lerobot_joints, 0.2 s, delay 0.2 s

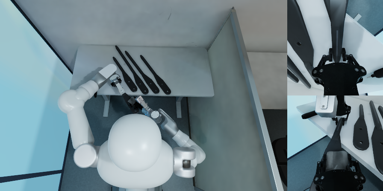R joints 15 27 -50 -105 29 26 -1, 425 66 22, 59 71 -40, 77 -64 0, 58. L joints -97 22 127 -58 -8 -22 -56, 563 201 17, 13 -4 -99, -57 81 -11, 24. Camera -4 -19 1202, 38 0 -93, 5 -100 2
{"right_j1.pos": 14.8, "right_j2.pos": 27.1, "right_j3.pos": -49.9, "right_j4.pos": -104.6, "right_j5.pos": 29.0, "right_j6.pos": 26.3, "right_j7.pos": -0.7, "right_grip.pos": 82, "left_j1.pos": -97.1, "left_j2.pos": 22.5, "left_j3.pos": 126.5, "left_j4.pos": -58.2, "left_j5.pos": -7.8, "left_j6.pos": -22.2, "left_j7.pos": -56.1, "left_grip.pos": 35}

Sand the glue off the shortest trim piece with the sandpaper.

{"right_j1.pos": 13.2, "right_j2.pos": 23.6, "right_j3.pos": -52.7, "right_j4.pos": -106.2, "right_j5.pos": 27.0, "right_j6.pos": 28.5, "right_j7.pos": -4.5, "right_grip.pos": 57, "left_j1.pos": -97.1, "left_j2.pos": 22.4, "left_j3.pos": 126.5, "left_j4.pos": -58.2, "left_j5.pos": -7.7, "left_j6.pos": -22.3, "left_j7.pos": -56.1, "left_grip.pos": 16}
